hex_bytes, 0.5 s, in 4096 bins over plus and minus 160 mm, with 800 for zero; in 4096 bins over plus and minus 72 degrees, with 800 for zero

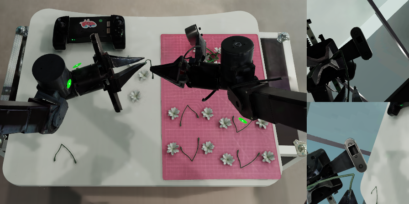R 13 643 378, -95 22 24, 28 91 29, 1. L -19 606 375, 94 -3 35, -28 -65 71, 7. Camera 845, 1 91 42, 100 -1 0

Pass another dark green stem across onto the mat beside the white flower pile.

80E8576E77F17FD7FFFFF8247AB6ED81E81E809CF1
